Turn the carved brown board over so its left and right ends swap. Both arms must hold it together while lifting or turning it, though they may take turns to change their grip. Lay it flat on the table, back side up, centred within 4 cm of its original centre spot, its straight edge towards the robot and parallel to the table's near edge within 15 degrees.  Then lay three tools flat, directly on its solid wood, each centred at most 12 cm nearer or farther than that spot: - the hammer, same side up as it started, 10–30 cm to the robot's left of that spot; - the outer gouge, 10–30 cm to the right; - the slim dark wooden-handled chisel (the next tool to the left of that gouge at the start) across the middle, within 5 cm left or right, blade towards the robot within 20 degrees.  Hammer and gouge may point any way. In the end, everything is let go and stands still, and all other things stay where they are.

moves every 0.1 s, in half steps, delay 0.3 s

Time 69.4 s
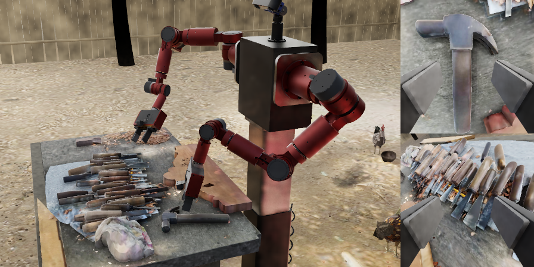C520 R428692743459566438429520568061e465585817 L485704618473596500498500600061e564664606

R414520516523518495500e490522473
R419516518519522494500e490524473
R429514521518524491500e493526472
R444512527515526486500e493524472
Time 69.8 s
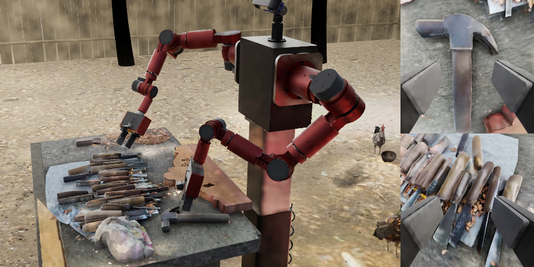C520 R410698747454577456437507577061e463589812 L485704618473596500498500600061e564664606

R458510528512526483500e494524475
R472512526510526482500e495524477
R483512524508524484500e497524480
R493510521505520485500e497520484
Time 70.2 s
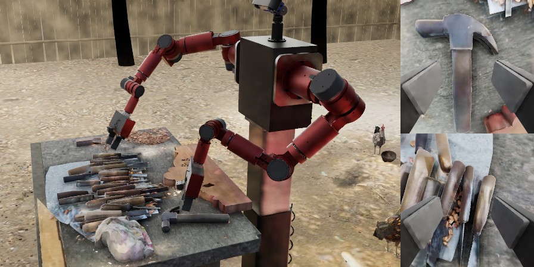C520 R395701753455586476454500589061e461594807 L485704618473596500498500600061e564664606

R500508517503518484500e498516487
R502506511502514488500e500512489
R501504504500506494500e499508496
Re501504498
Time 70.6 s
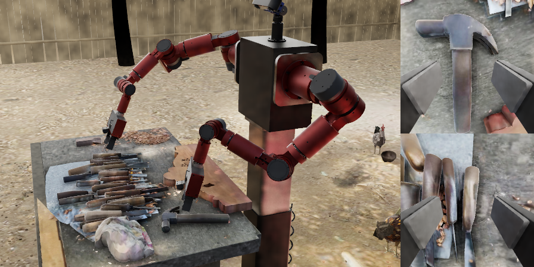C520 R392703759464592489470500595061e460599803 L485704618473596500498500600061e564664606

hold
hold
hold
hold
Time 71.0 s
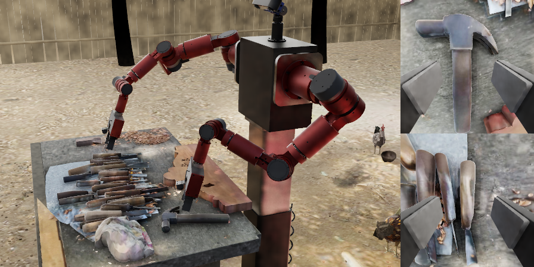C520 R393704760467594491474501597061e460600802 L485704618473596500498500600061e564664606

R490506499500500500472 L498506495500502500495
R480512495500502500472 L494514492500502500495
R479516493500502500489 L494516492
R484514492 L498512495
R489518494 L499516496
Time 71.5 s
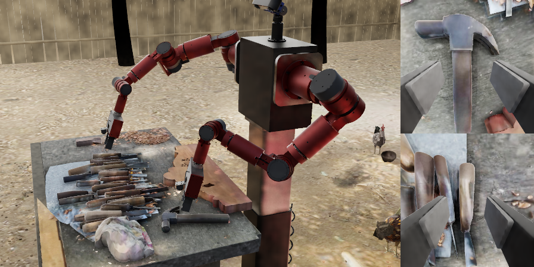C520 R391705760467594491474500597040e460602801 L485705618473596500498500600057e564664606

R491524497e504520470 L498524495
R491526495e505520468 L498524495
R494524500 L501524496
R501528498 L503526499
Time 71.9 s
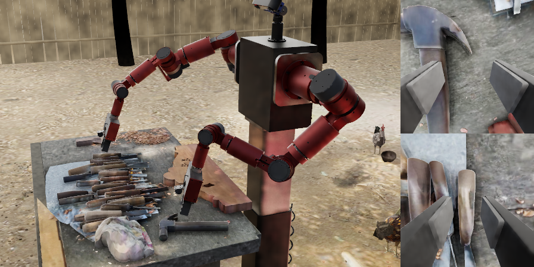C520 R387708759467594491475501597035e460607796 L484709617473596500498500600057e565664605

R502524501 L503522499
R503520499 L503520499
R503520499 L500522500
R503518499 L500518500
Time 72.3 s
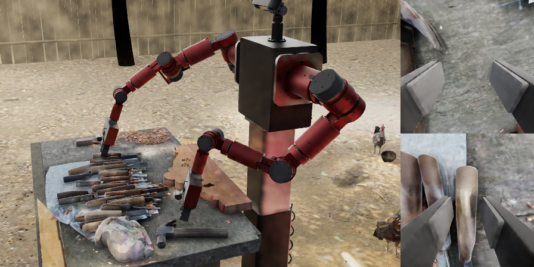C520 R386714759467594491475500597034e461612791 L484714616473596500498500600057e566665605

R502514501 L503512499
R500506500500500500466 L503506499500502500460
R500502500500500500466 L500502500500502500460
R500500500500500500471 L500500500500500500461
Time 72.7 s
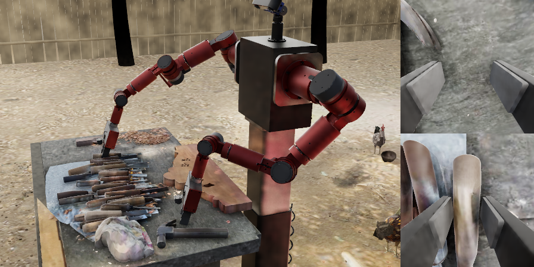C520 R386717759467594491475500597034e462615790 L484718616473596500498500600057e567666605

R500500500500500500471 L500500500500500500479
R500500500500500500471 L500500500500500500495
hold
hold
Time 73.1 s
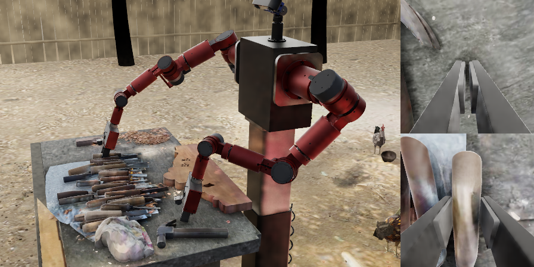C520 R386718759467594491475500597030e462615790 L484718616473596500499500600002e568666605

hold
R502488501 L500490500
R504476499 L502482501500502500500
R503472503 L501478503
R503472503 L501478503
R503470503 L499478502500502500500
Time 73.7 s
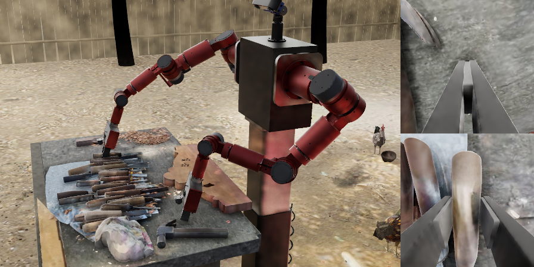C520 R387716759467594491475500597030e461613791 L484717616473596500499500600000e567666605

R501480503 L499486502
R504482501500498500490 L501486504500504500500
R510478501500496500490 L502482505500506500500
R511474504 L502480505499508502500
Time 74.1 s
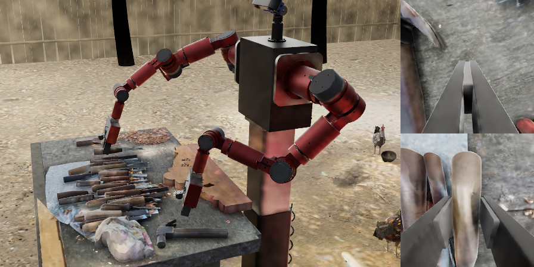C520 R388711759467594491475500597030e460607794 L484712617473596500501500600000e566665605

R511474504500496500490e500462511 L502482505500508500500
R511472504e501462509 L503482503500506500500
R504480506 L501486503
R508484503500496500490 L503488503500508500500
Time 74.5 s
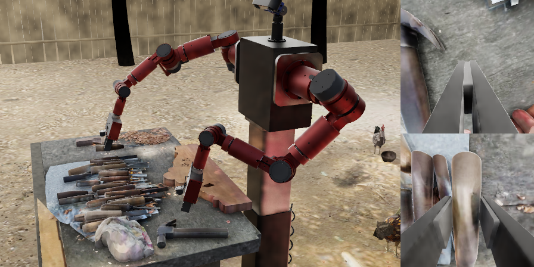C520 R391706759468594490472501596030e460602797 L485709618473596502506500600000e566665605

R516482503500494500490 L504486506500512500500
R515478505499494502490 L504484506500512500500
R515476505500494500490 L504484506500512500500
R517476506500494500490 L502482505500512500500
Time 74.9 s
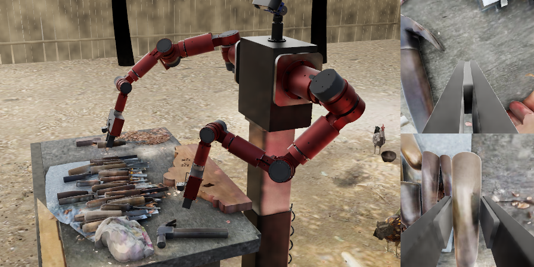C520 R393702760468594489469500595030e460596800 L486706619473596503511500599000e565664604

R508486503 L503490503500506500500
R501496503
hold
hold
